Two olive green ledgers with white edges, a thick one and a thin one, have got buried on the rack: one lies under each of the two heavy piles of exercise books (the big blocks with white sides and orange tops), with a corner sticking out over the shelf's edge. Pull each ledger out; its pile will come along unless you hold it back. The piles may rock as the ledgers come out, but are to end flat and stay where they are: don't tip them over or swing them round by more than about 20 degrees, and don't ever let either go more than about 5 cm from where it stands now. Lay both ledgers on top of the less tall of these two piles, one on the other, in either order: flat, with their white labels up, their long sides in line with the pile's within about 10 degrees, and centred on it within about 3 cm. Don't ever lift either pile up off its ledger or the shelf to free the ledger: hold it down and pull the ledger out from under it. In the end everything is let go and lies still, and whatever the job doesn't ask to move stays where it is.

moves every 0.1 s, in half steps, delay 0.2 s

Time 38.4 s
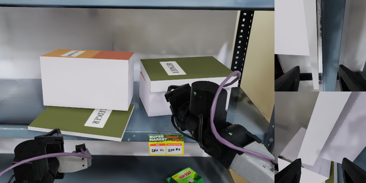C524 R522581420476503597547588509042 L448604402499501600499600499048

R406468494530494426480
R389478505528494426488
R374482518526494434489
R370486523523496442494
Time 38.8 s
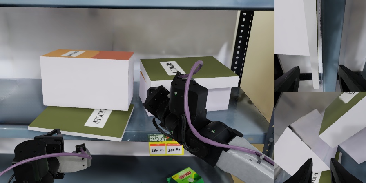C524 R508577418470499595571566523019 L448604402499501600499600499048

R369486525522496450494
R367484525524496454500
R369484525524496456500
R369486525522496458500
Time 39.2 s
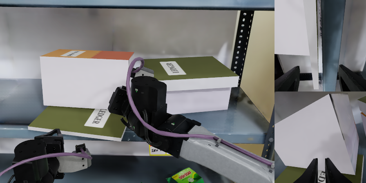C524 R483577422464498593587536534006 L448604402499501600499600499048

R385492530519496459494
R399498536517496463494
R418508543515496465500
R424512546513496467500
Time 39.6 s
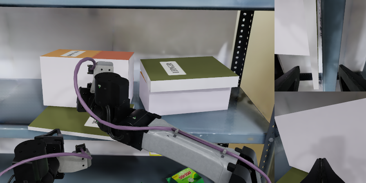C524 R463576428461496592591514539000 L448604402499501600499600499048

R449516532508496475500
R469516515502496482500
R486516505499496488500
R492506503499496494500
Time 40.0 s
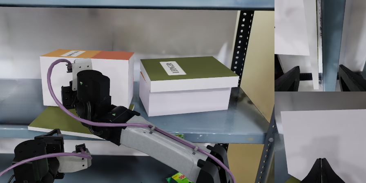C524 R455577433461494592592502540000 L448604402499501600499600499048

R492508503496496496500
R492508503496496496500
R492510505
R492516505
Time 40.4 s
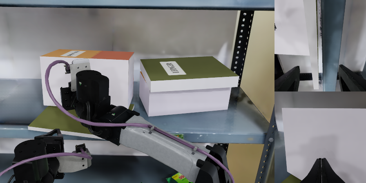C524 R454576432460494591592500540000 L448604402499501600499600499047

R493518507
R498512506
R502502502
R504496500
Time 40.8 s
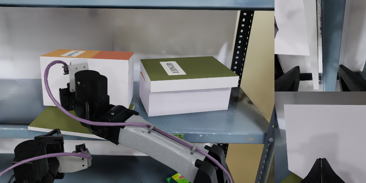C524 R453579433458497591591498541000 L448604402499501600499600499047

R504494498
R504494498
R502494498
R502494498
R502494498
R502494498
R502494498
R502494498
R503492508 L499500516
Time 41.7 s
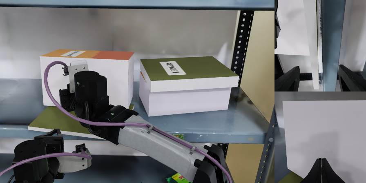C524 R453579433459497591591498541000 L448604402499501600499600499047

R503492516 L497500532
R502492522502500504500 L498500542
R498500526 L496498546502498500500
R490514523 L497494538
R485518517 L498490524506498501500
R487518513 L498490520506498501500
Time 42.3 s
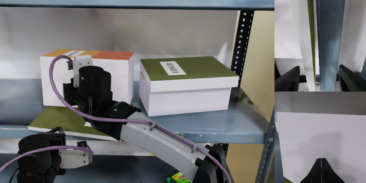C524 R455575436460494591592500540000 L448605407499504600499600496047

R489512513 L496494522
R491510515 L498496524
R491512517 L498498526
R491518517 L498496526
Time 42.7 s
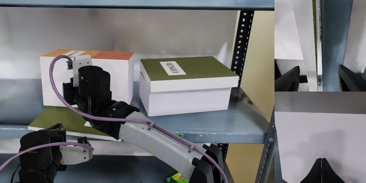C524 R455575437460494591591501541000 L448604409498503600499600497047

R489522513497500494500 L498494520
R489524509497500494500 L499494514504500500460
R489522507497500494500 L498492506504500500460
R492522505497500494500 L498492504504500500472
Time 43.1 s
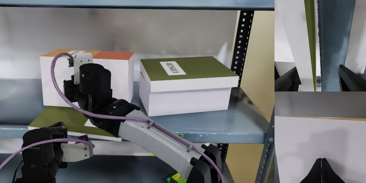C524 R455575439460493591591501540000 L448605412498503600499600497037

R492522505497500494500 L500500504502500500489
R492520505 L500500504502500500489
R494514503 L500500504502500500489
R496512504 L500500504
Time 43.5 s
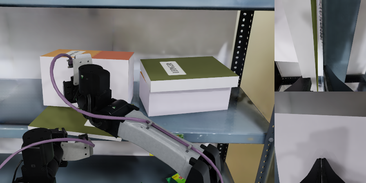C524 R454576439460494591591501540000 L448604413498502600499600498011

R496512504 L500500504
R496512504 L500500504
R496512504 L500500504
R496510504 L500500504
R498510502 L500500504
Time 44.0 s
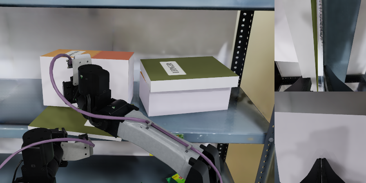C524 R454576439459495591591500541000 L448604413498502600499600498011

R500506502 L500500504
R500506502 L500500504
R500506502 L500500504
R500506502 L500500504
R500506502 L500500504
R500506502 L500500504
R500506502 L500500504
R500504502 L500500504
R500506502 L500500504
R500504502 L500500504
R500504502 L501500484
R500504502 L501500464
R500504502 L503500446
R500504502 L502506434
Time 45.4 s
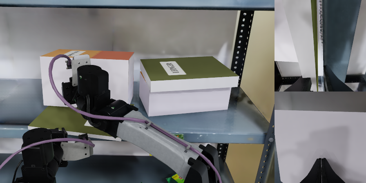C524 R453577439459495591591500541000 L448604413498502600499600498011

R500504502 L503506418
R502504502 L504506402
R504502502 L500500500
R504502502 L500500500500500500490
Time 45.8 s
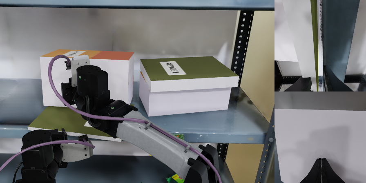C524 R453577439459495591591500542000 L448604412498501600499600499011

R506500504 L499492508
R506500504 L501492508
R504500504 L503492490
R504500504 L504492472498502500490
R504500504 L504492454
R504500504 L505494438
R504500504 L506500424
R504500504 L506500408
R504500504 L500500500500500500490
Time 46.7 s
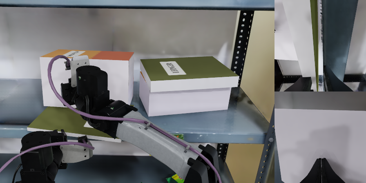C524 R453577439458496591591500542000 L448604410497500600499600500011

R506500504 L500500500
R506498504 L499492506
R506498504 L501492506
R506498504 L503494488
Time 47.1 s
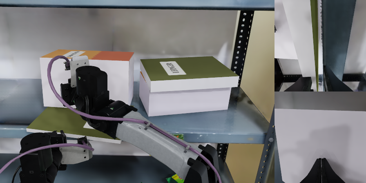C524 R452577439458496591591500542000 L448604410497500600499600500011

R506498504 L505492470498502502490
R506500504 L506492452
R506498504 L505496438
R506498504 L505498422
R506500504 L506500406
R506498504 L500500500500500500490
R506498504 L500500500
R506498504 L500496504
R506498504 L501496506
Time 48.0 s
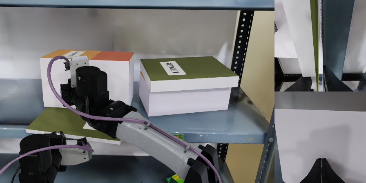C524 R452577439458496591591499542000 L448604409497500600499600500011

R506498504 L503496488500502500490
R506498504 L505494468498502500490
R506498504 L504494452
R506498504 L505498436
R506498504 L507502422
R506498504 L508502404494502499490
R506498504 L508502410494502501490
R506498504 L500500500500500500490
R506498504 L500500500500500500490
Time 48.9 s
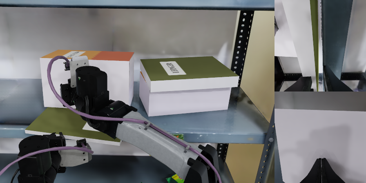C524 R452577439458496590591499542000 L447604407497500600499600500011

R506498504 L501492494
R506498504 L502494494
R506498504 L506494476500502500490
R506498504 L508494458498504500490
R506498504 L507494440
R506498504 L506498428
R506498504 L509500412
R508498505 L509500396
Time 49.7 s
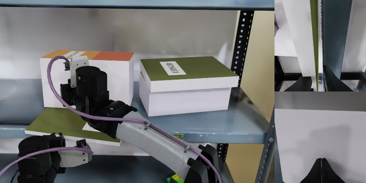C524 R452577439458496590591499542000 L447604407497500600499600500011

R507496507 L500500500500500500490
R509494507 L500500500
R509494507 L501500514
R509494507 L501496510
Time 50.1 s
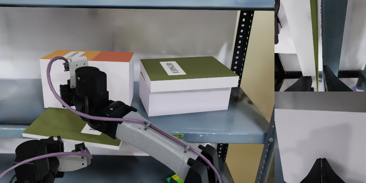C524 R452578438457497590590499543000 L447604403496500600499600500011

R509494507 L505496492500502500490
R507494507 L508494473498504500490
R507494507 L508496456
R509494507 L505496438
R509494507 L506500426
R507494507 L508502408494504499490
R507494507 L500500500500500500490
R509494507 L500500500500500500490
R509494507 L499494506
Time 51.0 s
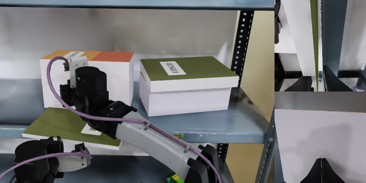C524 R452578438457497590590499543000 L447604402496500600499600500011

R509494507 L499494506
R509494507 L505492488500502500490
R509494507 L510492471498504500490
R509494507 L510492453
R509494507 L510492435
R509494507 L509498422
R509494507 L508498406
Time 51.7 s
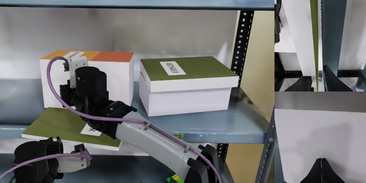C524 R452578438457497590590499543000 L447604402496500600499600500011

R509494507 L500500500500500500490
R509494507 L500500500500500500490
R509492507 L501494512
R509492507 L503494512
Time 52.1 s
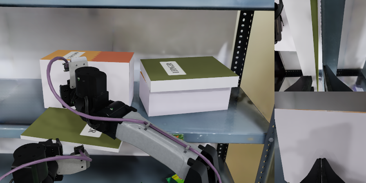C524 R452578438457497590590499543000 L447604400495500600499600500011

R509492507 L509492493502504500490
R509492507 L512492475500508500490
R509492507 L512492457500506500490
R509492507 L511492441500506500490
R509492507 L512494427498508502490
R509492507 L512496411496506502490
R509492507 L515498417496508502490
R511490507504504504500 L513498435496506500490
R511488509503504506500 L500500500500500500490
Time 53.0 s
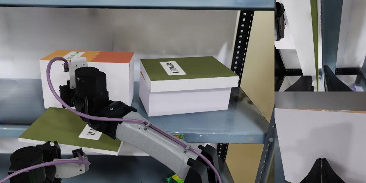C524 R451579438456498590590498544000 L447604395495500600499600500011

R511488509503504506500 L500500500
R513488507504504504500
R513488507504504504500
R513488507502504504500 L508500481498506500490
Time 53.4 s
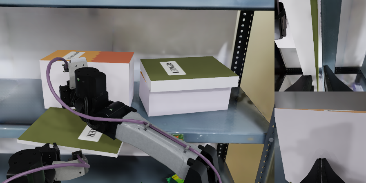C524 R451579438456497590590498544000 L447604395495500600499600500011

R511488507502504504500 L515498463496510500490
R513488507502504504500 L515498445496508500490
R513488507502504504500 L516498427496508500490
R513488507502504504500 L515502415494508499490
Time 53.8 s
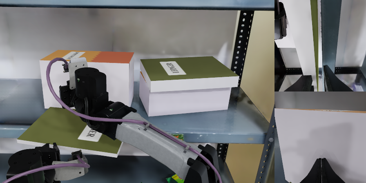C524 R451579438456497590590498544000 L447604395495500600499600500011

R513488507502504504500 L514504403496506500490
R513486507501506506500 L500500500500500500490
R513486507501506506500 L500500500500500500490
R513486507503506506500 L499498510
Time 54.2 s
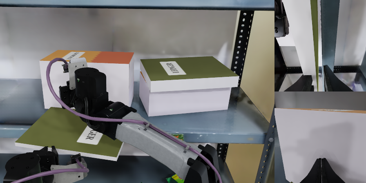C524 R451579438456497590590498544000 L447604391495500600499600500011

R513486507504506504500 L499500510
R513486507503506506500 L507498489498504500490
R513486507501506506500 L515498467496508500490
R513486507501506506500 L513498445498506500490
R513486507503506506500 L512498425498506500490
R513486507504506504500 L512498427496506500490
R513486507504506504500 L512502435494506499490
R519472508505506508500 L511502459496506500490
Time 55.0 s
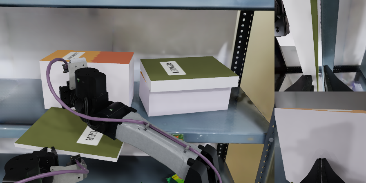C524 R450581438455499589589497545000 L447604388495500600499600500011

R519474508505506508500 L509498483498506500490
R517472507505506508500 L509498487498506500490
R519472508505506508500 L509498487498506500490
R519472508505506508500 L509498487
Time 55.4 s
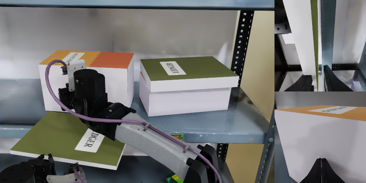C524 R450581438455499589589497545000 L447604384495500600499600500011

R517472507505506508500 L507500491
R519472508505506508500 L506500495
R519472508505506508500 L506502497
R519472508505506508500 L506502497
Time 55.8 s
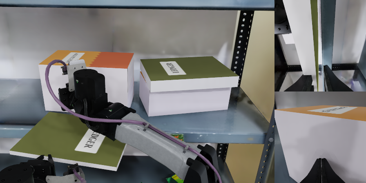C524 R450581438455499589589497545000 L448604382495501600499600499011

R519472508505506508500 L506502499
R519472508505506508500 L506502501
R519472508505506508500 L508500501
R519472508505506508500 L506500502
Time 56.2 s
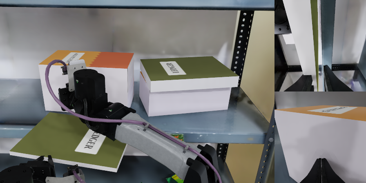C524 R450581438455499589589497545000 L448604382496501600499600499011

R519472508505506508500 L506500502
R519472508505506508500 L504500502
R519472508505506508500
R519472508505506508500
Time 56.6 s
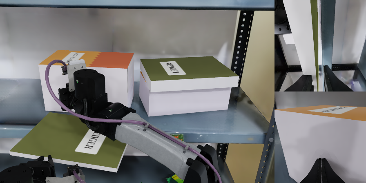C524 R450581438455499589589497545000 L448604382496501600499600499011

R519472508505506508500
R519472508505506508500
R519472508505506508500
R519472508505506508500
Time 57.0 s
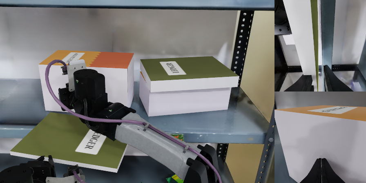C524 R450581438455499589589497545000 L448604382497501600499600499011

R519472508505506508500
R537466465505506508500
R557460422505506508500
R593458399503510508514
R611434377505506510506
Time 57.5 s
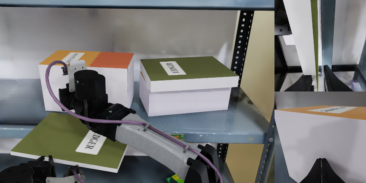C524 R452582438457499590590497543000 L448604382497501600499600499011

R617412377510500519505
R624408388512496521500
R619424400510494519505
R614446411507494515500
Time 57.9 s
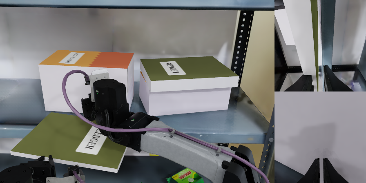C524 R473585430470504595595493530005 L448604382497501600499600499011

R615460421505494512507
R613470423503494510506
R613478423503492510509 L500474500504500500490
R611482425503490508506 L500448500508500501490
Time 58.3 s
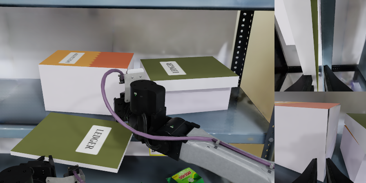C524 R497581422478501598597496522012 L448604382497501600499600499011

R608492431507486509515 L500396502516500499490
R602498434511484509512 L498348502524498498490
R594508438515478507520 L494314499532496497490
R583506441519474508514 L487286491545492496490
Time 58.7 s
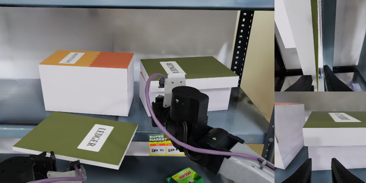C524 R526582417490499600599498510030 L450600385501509600497600491011

R571500444523472508519 L480262480557488493490
R555490444528468506512 L472236470567484492490
R532484449528462506516 L469234459573482490490
R518480451528460504510 L470246455573482490490
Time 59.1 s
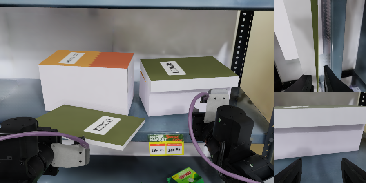C524 R549589413498495600600499501051 L452590390506519598495598482011

R502478454528456504513 L471266463571482490490
R494482457526456502509 L470278471567482492490
R489480459528454502513 L471302508565482491490
R487474459528454500509 L475314540569480492490
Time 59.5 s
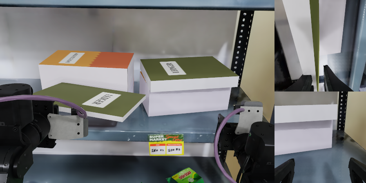C524 R568592410504488599600501496069 L452574390506516599496599484011

R457466464524454496505 L486322549573480490490
R426458470521452494500 L495324558573476488490
R406456476519452492500 L511328563572474482490
R418462477515460493500 L524332568570474478490
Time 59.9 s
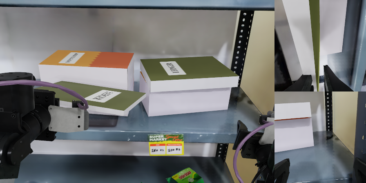C524 R579595407505482598600505496079 L453572391506519598494598481011

R428470478513468493500 L558338579568472476490
R434474478510470495500 L589342590566470475490
R443478481508476495500 L630348603566468475490
R463488491504482496500 L671352619564464473490
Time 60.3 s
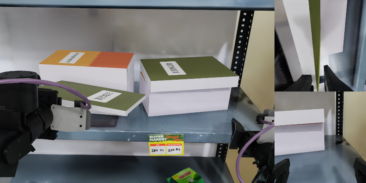C524 R574592406494478597600503507079 L454571392505519598492598481011

R482496496500492498500 L712356634564462475490
R492500499 L751358647562458475490
L791362663562456475490
L832364678562452475490
